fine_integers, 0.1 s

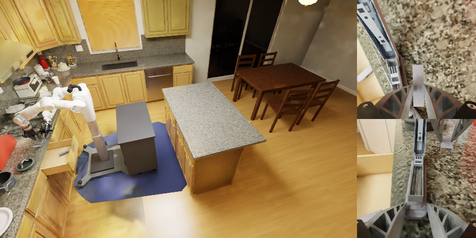R 442 259 7, 12 86 -50, 99 -14 -1, 27. L 491 324 70, 2 4 -100, 94 -35 0, 11. Camera -608 2021 1444, -22 -74 -64, -96 28 0
44184,25932,748,-17124,-14851,-9807,2687,49125,32405,6993,-25638,-17766,-567,1120

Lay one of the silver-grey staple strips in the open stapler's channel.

44299,25741,555,-17190,-14874,-9795,0,47180,30980,6841,-25088,-18688,-314,472
